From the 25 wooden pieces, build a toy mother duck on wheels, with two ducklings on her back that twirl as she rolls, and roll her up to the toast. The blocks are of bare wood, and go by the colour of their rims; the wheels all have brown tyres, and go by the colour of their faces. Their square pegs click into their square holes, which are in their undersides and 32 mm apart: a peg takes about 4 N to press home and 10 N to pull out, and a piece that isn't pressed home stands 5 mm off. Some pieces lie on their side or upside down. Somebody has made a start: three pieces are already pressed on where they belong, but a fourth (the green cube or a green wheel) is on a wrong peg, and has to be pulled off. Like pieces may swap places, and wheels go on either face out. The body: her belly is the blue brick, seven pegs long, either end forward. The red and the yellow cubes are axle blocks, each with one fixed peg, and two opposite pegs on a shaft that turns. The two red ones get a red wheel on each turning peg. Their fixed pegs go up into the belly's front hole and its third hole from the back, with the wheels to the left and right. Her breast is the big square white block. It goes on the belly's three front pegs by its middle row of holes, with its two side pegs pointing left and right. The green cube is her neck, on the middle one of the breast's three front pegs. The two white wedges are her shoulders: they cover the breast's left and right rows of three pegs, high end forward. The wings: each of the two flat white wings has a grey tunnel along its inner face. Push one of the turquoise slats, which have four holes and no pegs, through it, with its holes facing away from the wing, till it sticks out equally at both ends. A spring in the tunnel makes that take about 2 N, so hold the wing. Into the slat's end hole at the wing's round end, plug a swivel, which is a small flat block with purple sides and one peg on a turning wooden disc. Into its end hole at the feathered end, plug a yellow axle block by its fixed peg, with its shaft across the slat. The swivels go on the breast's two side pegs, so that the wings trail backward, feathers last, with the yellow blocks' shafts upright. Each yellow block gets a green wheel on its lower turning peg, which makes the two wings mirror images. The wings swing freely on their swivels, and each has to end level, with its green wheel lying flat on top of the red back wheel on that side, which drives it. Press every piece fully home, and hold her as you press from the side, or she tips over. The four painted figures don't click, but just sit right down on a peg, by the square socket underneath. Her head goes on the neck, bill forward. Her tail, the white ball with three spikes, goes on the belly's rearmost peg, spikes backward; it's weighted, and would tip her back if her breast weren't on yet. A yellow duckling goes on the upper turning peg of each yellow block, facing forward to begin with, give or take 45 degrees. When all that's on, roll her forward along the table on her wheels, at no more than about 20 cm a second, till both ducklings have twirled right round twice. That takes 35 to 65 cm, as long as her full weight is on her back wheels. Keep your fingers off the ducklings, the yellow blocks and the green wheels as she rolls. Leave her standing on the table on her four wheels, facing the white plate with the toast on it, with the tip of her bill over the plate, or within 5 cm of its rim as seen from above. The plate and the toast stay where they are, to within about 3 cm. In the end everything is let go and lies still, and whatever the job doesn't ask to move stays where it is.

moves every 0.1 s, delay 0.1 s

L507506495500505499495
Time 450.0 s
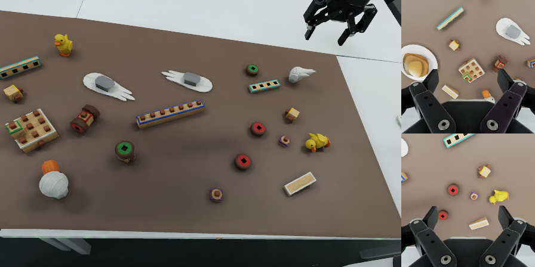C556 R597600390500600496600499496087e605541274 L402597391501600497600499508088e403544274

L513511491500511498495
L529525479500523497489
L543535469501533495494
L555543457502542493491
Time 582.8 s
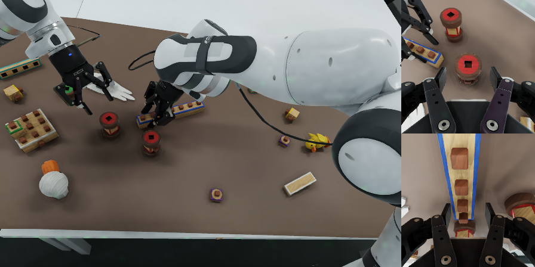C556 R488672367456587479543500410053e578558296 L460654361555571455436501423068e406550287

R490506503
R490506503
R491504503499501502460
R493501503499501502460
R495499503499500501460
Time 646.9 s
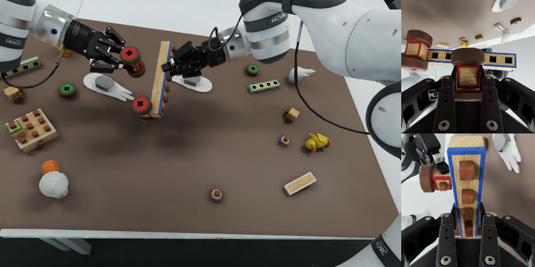C556 R496637386411533470528594522032e597560306 L479637388594533492516480597032e405552290

R492497506499501508490 L505516519502499497490
R498496505500501505490 L512503513503500498490
R500496504500502504490 L517496508503501499490
R499497503499502504490 L520496506503501499490
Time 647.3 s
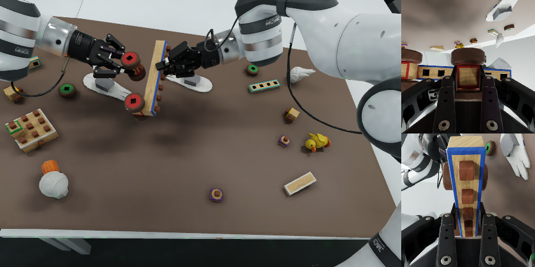C556 R494636387409530470524595521032e597562309 L480641391595531494513479597032e405555295

R499499501499502504490 L519497504
R500501500499501503490 L514498504
R500502499 L509498505
R500503499 L506499506
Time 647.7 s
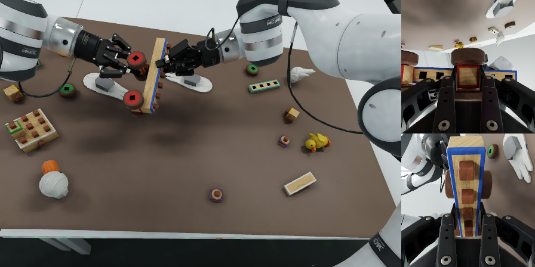C556 R494636388408527471522595520032e597562309 L484641390595531493514479597032e406555295

R500501498 L505499506
L505499506
L505499506
L504499505
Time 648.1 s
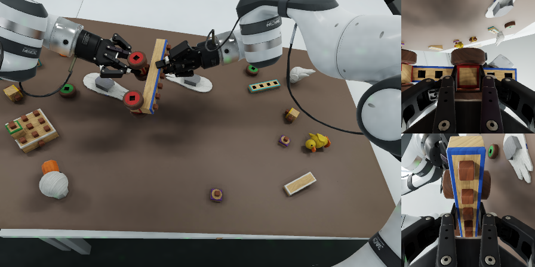C556 R493636388408526471521596520032e597563310 L484640391595531494514478597032e406555295

L503501504
L501503503
L500503503
L500503502
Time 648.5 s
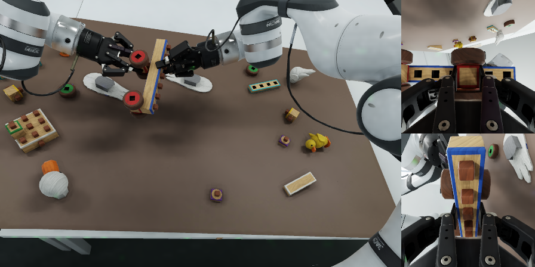C556 R494636387408526471521596520032e597563310 L485640392595531494514477596032e406555296

hold
hold
L499498499
L499498498
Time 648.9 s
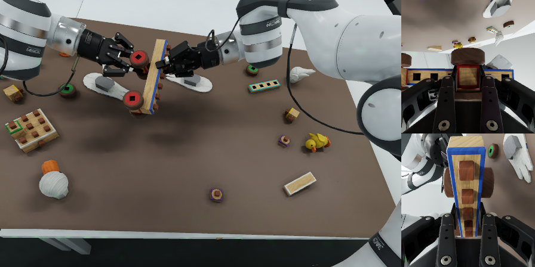C556 R494636387408526471521596520032e597563310 L485641392595531494514477596032e406556296

L499498498
L500498498
L500498498
L500498498
L500498498
L500498498
L500498498
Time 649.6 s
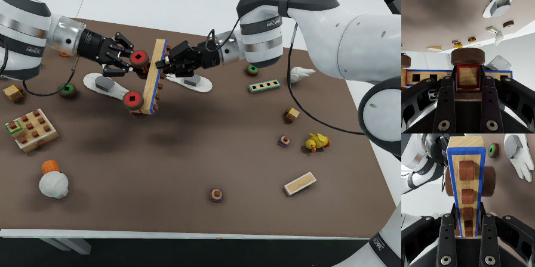C556 R494636387408526471521596520032e597562309 L485641392595531493514477596032e406555296

L499498498
L499499499
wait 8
L500499499500498501490
L500498499501496502490
L500498499501496502490
L500500498501496502490
L500502498500497502490
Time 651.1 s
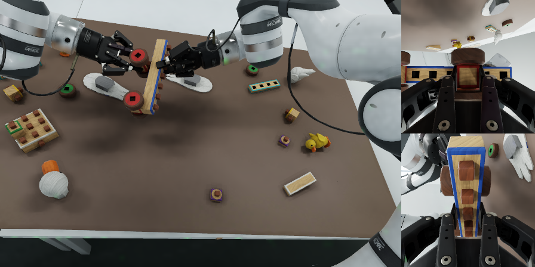C556 R494636387408527471521596520032e597562309 L485639392595531495513476596032e406555295

L501503499500498502490
L501503500
L502502501
hold
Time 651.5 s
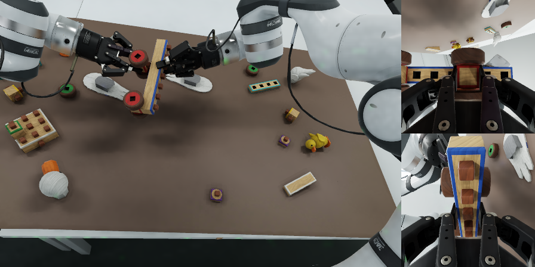C556 R494636387408527471521596520032e597562309 L485640392595532497511477597032e407554294

hold
hold
hold
hold
hold
hold
hold
hold
hold
L501500501
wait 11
L502500501
L504500501
L506499500
L507499499
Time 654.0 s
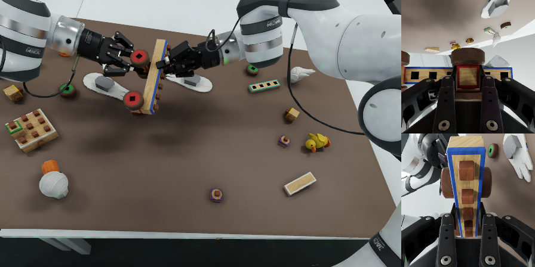C556 R494636387408527471521596520032e597562309 L486640392594533497511477597032e407554294

L507498499
L506498498
L506498498
L506498498
L506498498
L506498498
L506498498
L506498498
L503499499
L500500500
hold
L497501501
L494502502
L494502502
L495502502
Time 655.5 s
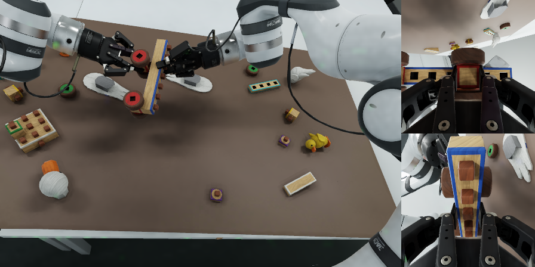C556 R494636387408527471521596520032e597562309 L485640393594533498511477597032e407554294

L496502501
L496502501
L496502501
L496502501
L496502501
L496502501
L496501500
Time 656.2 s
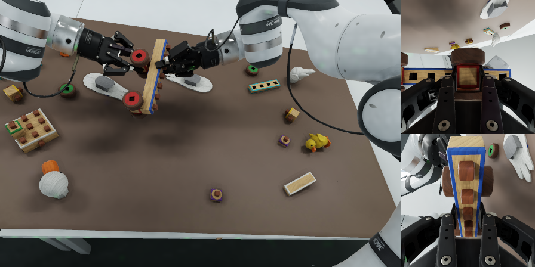C556 R493636387408527471521596520032e597562309 L485640393595532497511477597032e407554294

R502501501 L496501500
R502501501 L497501499
R502501501 L498501499
R502501501 L499501498
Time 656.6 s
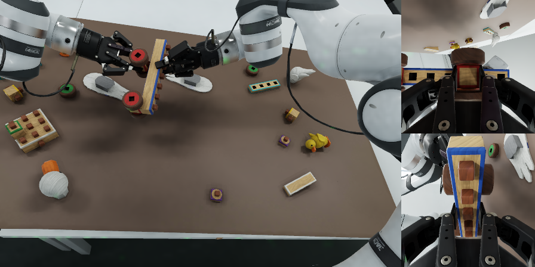C556 R493636387408527471521596520032e597562309 L485640393595532497511477597032e406554295

R502501501 L499501498
R502501501 L499501498
R502501501 L499501498
L499501498
L499501498
L500501498
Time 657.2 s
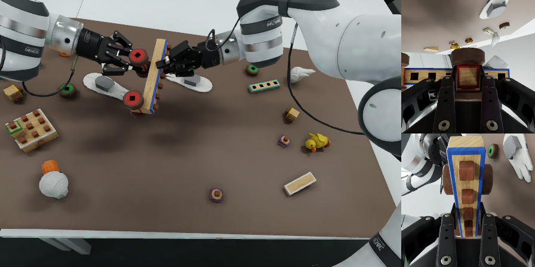C556 R494636387408527471521596520032e597562309 L485640393595532497511477597032e406554295

L500501498
L500501498
L500501498
hold
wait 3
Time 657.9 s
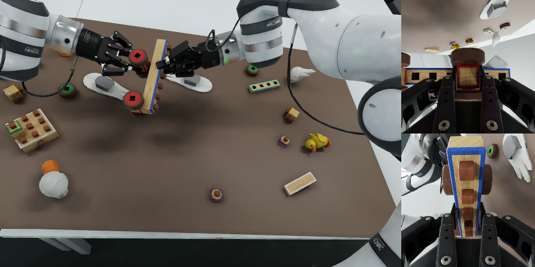C556 R494636387408527471521596520032e597562309 L484641393595532497511477597032e407554295

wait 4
L502499499
L504499498
L504499499
L503499499
hold
hold
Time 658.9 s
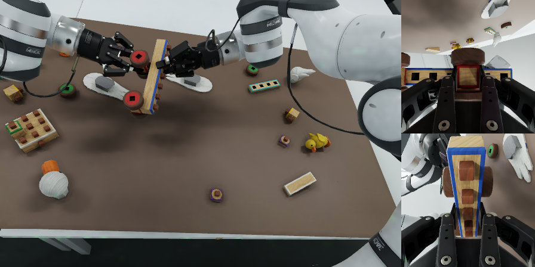C556 R494636387408527471521596520032e597562309 L485641392595532496512477596032e407554295

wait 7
L500499501
hold
hold
hold
hold
L502499500
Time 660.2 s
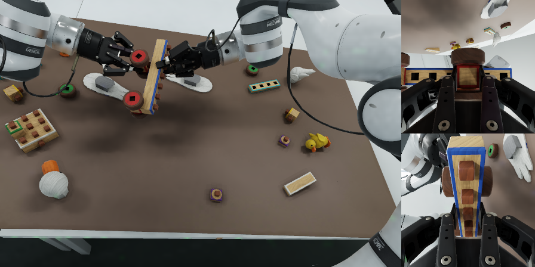C556 R494636387408527471521596520032e597562309 L485640392594533497512476596032e407554294

L505498500
L507498499
L508497499
L506497499
L504498499
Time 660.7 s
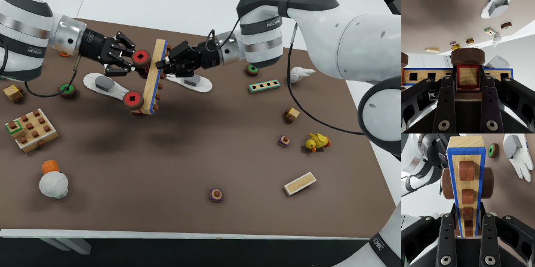C556 R494636387408526471521596520032e597562309 L487640392594533496512477596032e407554294

L502498500
L502499500
L502499500
L502498500
L502499500
L502499500
L501499500
L501498500
L501498500
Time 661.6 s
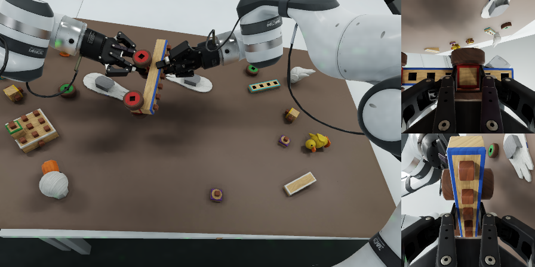C556 R494636387408526471521596520032e597562309 L487640392594533497511477597032e407554294

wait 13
L504498499
L508497498
R496501501 L512496497
R493501501 L514495496500501499490
R491502501 L515495495
R491502502 L513496496
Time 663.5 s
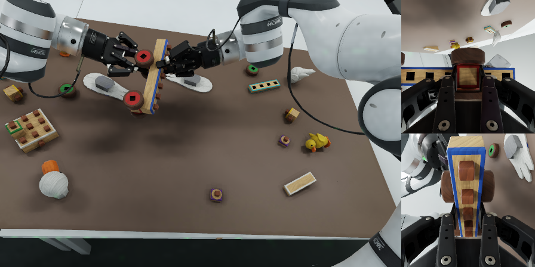C556 R494636387408526471521596520032e597562309 L489639392595532497511477597032e408554294

R488502502 L515495494500502499490
R486502502501501500490 L518494494
R483502502 L521493493500503499490
R482503502 L522493492500503498490
R482503502 L522493492500506499490
R482502502 L522493492501509500490
R482503502 L522493492500506499490
R482503502 L522494492500502498490
R482504501 L522495491499499498490
R482505501 L522495491498496497490
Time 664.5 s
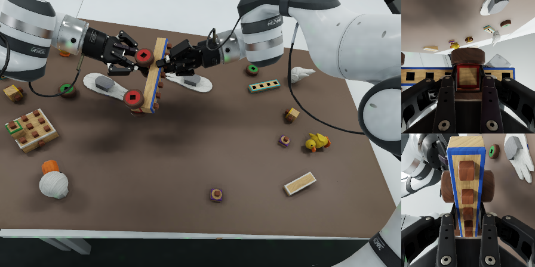C556 R494635388408526471521596520032e597562309 L489639392595532497510477597032e408554294

R481504501 L522495491499500498490
R481504500 L521495490500505499490
R480504499 L521494490500506500490
R480504499 L520495490500506500490
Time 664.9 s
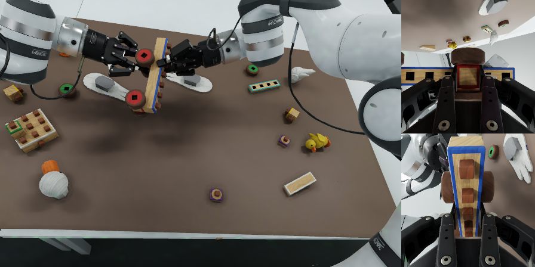C556 R494635388408526471521596520032e598562309 L489639393595531500508477597032e408553293

R480504499 L520495490500506500490
R480504499 L520495490500506500490
R480504499 L520495490500506500490
R480504499 L520495490500506500490
R480504499 L520495490500506500490
R480504499 L520495490500506500490
R480504499 L520495490500506500490
R480504499 L520495490500506500490
R480504499 L520495490500506500490
R480504499 L520495490500506500490
R480504499 L520495490500506500490
R484504500 L516496492500505500490
R487503500 L513496494500504500490
R490502500 L511497495500503500490
R490502500 L510497495
R492502500 L508498496
R495501501 L505498498500501500490
R497501501 L502499499
R499500501 L500499500500500500490
L500499500500500500516
L500499500500500500516
L500499500500500500516
L500501500500500501511
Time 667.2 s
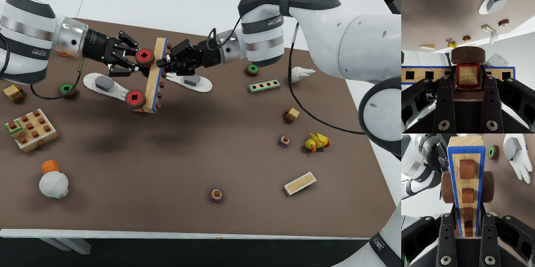C556 R494635388408527472521596520032e598562309 L490638392595530499508477597048e408553293

L497504502
L496506502
L496506502
L496505502
L496505502
L497505501
L497505501
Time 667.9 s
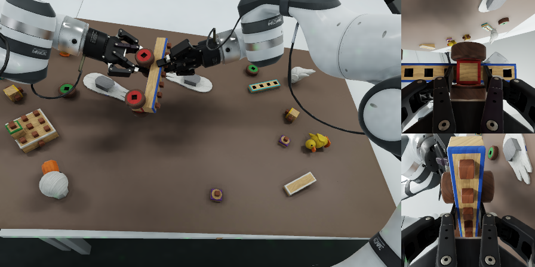C556 R494635388408527472521595521032e598562309 L489638393595530500508477597048e408553293

L498505500
L499504499
L500503499
L500502499
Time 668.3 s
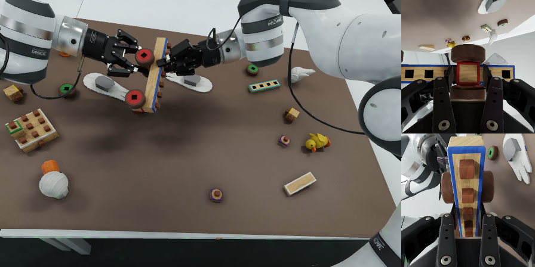C556 R494635388408527472521595521032e597562309 L489638393595531500507477597048e408553293

L500502499
hold
hold
hold
hold
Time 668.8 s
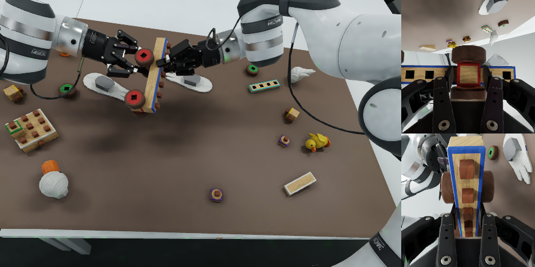C556 R494635388408527472521595521032e597562309 L489639392595531500508477597048e408553293

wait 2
L497499501
L494498501
L485495501
L478491501
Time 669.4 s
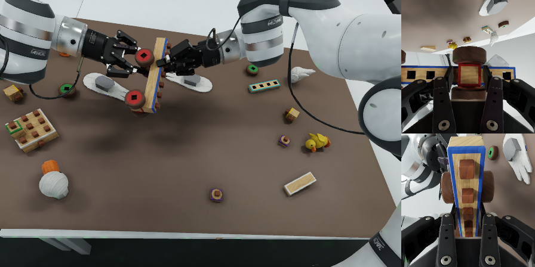C556 R494636388408527472521595521032e597562309 L488639393595532500508477597048e407553293

L473483500
L470474498
R506501498496502497490 L474471497
R511503496492504494490 L479471496
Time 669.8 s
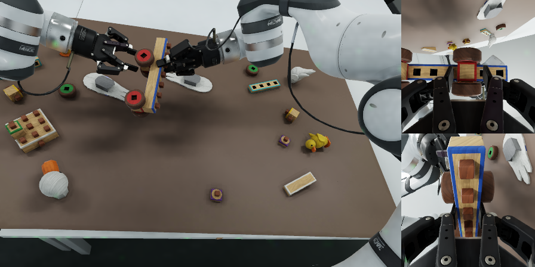C556 R494636388408527472522595521032e597562309 L480637394595533500507477597048e406552292

R523507490482510485490 L488478495
R534510483474514477490 L494484494
R544512477468519470490 L497489494
R551514472466521465490 L497491494
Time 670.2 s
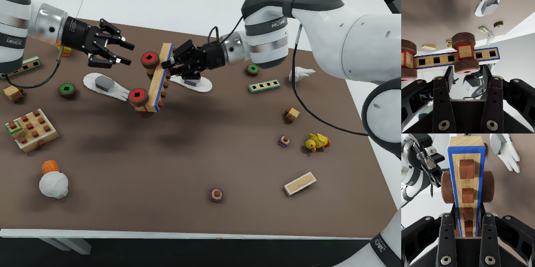C556 R501639388409534475536593495032e598559305 L478633394595533501507477597048e405551290

R555515469466525464490 L497492494
R556516468467527464490 L497492494
R556517468468530465490 L497492495
R557518468469532466490 L497494496
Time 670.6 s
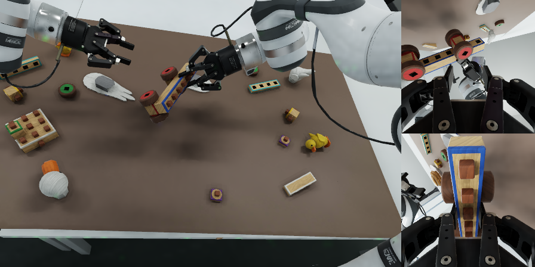C556 R515643382419555481557568453032e599550294 L477632393595532500508477597048e405551289

R557518469471535468490 L499497497
R557517470473537468490 L500499497
R557516471475539470490 L501501498
R557514472477540470490
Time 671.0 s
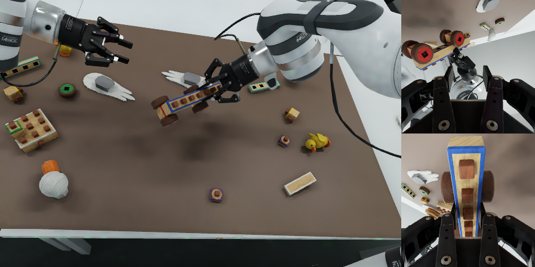C556 R530649376433573488547530417032e600544282 L477631392595531499508477597048e405550289

R555512474480539473490
R553511475483538474490
R542508480489530480490
R533505485493522484490
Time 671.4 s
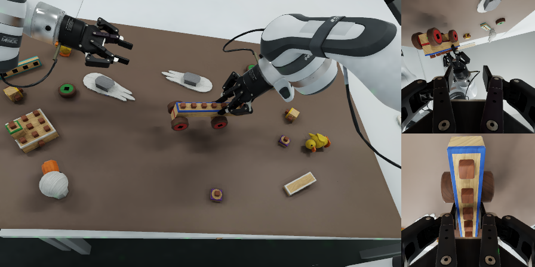C556 R543654369448585493516501401032e601541273 L477631392595531499508477597048e405550288

R522505491497513489490
R515506496500507492490
R511510499502503494490
R509514500502501495490
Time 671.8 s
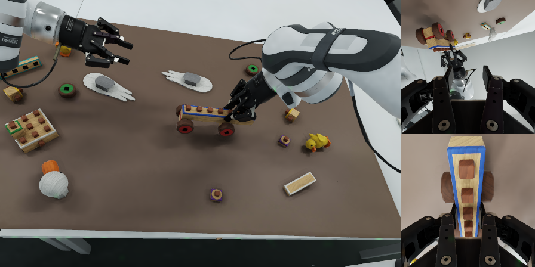C556 R547656367452588494506496400032e601540269 L477631392595531499508477597048e405550288

R508513500502501495490
R506512502502500496490
R504509504502500496490
R503506505502500497490
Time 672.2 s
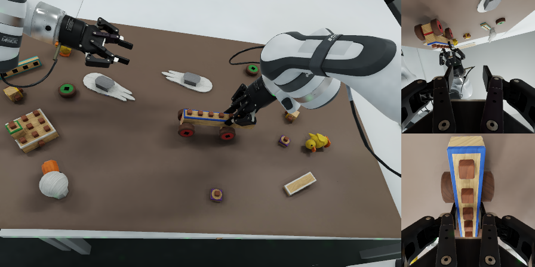C556 R548659366453588494505496400032e601540269 L477631392595531499508477597048e405550288

R503504505502500497490
R503503505503500497490
R503503506503500497490
R503503505502500497490
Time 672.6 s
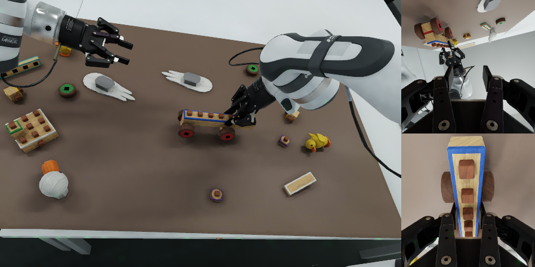C556 R548659366454588495504497400032e601540270 L477631392595531499508477597048e405550288

R503502503502499497490
R502502502
R502502501
R501501501
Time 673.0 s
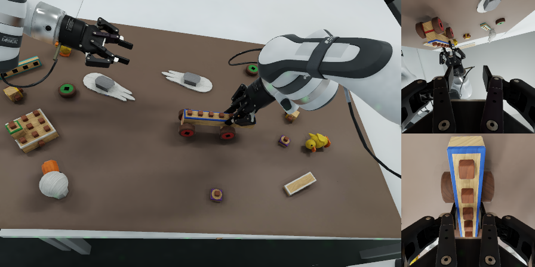C556 R548660367455589497505499400032e601540270 L477631392595531499508477597048e405550288

R502501500
hold
hold
hold
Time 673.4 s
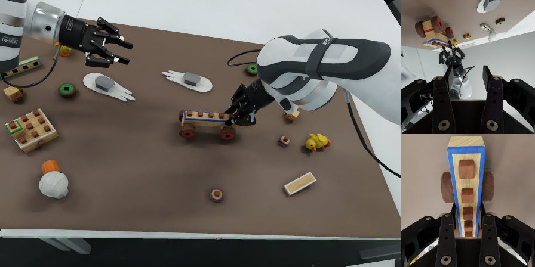C556 R549660367456590496505499400032e601540270 L477631392595531499508477597048e405550288

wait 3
R501503501
R501506501
R501507501
R501509501499500499490
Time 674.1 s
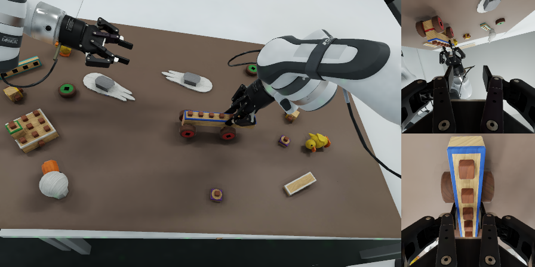C556 R549661367456590497505498400032e601540271 L477631392595531499508477597048e405550288

R501510500
R501509501
R500506501
R500503501
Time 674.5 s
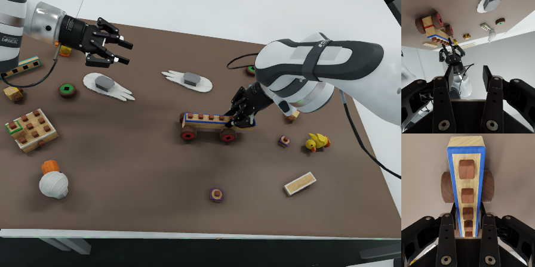C556 R550663367457590496504498400032e601540272 L477631392595531499508477597048e405550288

R500502501
R500502501
R500502501
R500502501
R500502501
R500502501
R500502501
R500502501
R500502501
R500502501
R500502501
R500502501
R500501501
R501500501500500500490
R501500501500500500515
R501500501500500500515
R501500501500500500515
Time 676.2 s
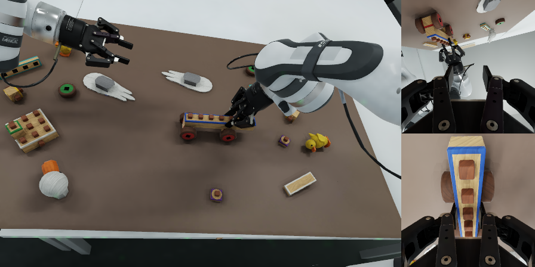C556 R550663367457590496504498400037e601541272 L477631393595531499508477597048e405550289

R501500500499500500510
R500497499
R499495499
R499495498
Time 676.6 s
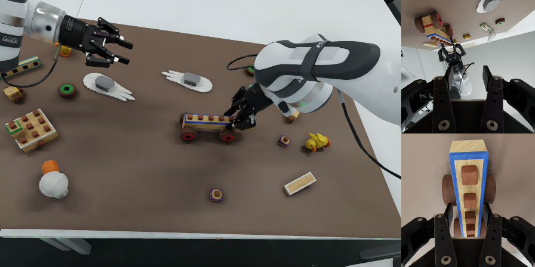C556 R550664368457590496504498400047e601541273 L477631393595531499508477597048e405550289

R499496497
R499497496
R500497496
R500498497
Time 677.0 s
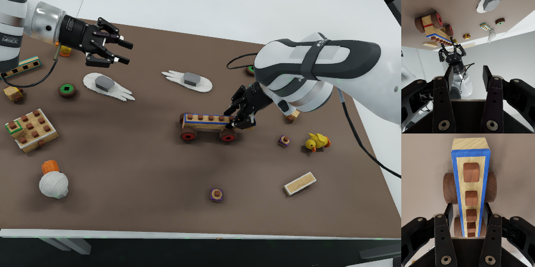C556 R550664368457590495505497400047e601541273 L477631393595531499508477597048e405550289

R501498498
R501498498
R501498499
R501498499
R501498499
R501498499
R501498499
R501498499
hold
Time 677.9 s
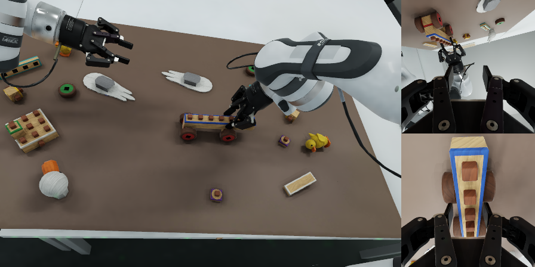C556 R550663368457590495505497400047e601541273 L477631393595531500508477597048e405550289

hold
hold
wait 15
R501497500 L491503495501501503500
R502495500 L483506489502503506500
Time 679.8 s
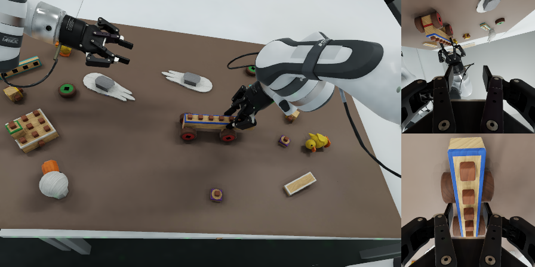C556 R550663367457590495504497400047e601540272 L477631393595531500508477597048e404550288

R505487500 L461513476505507515500
R508481500 L441520463507511524500
R509473500 L424522452509514530506
R510468501 L415521445510514532506
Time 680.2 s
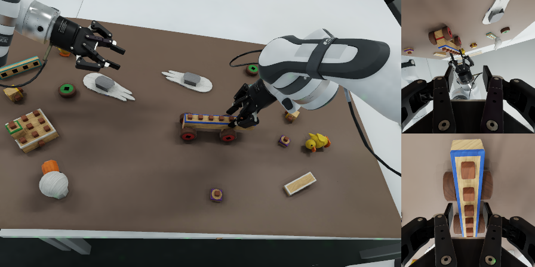C556 R552659367457590496504497400047e601540269 L466637388588547494521474594048e404549285

R508470501 L412521440509515533506
R506474503 L412523438509516534500
R503483503 L413524439508517534500
R501491504 L413525440508518534500
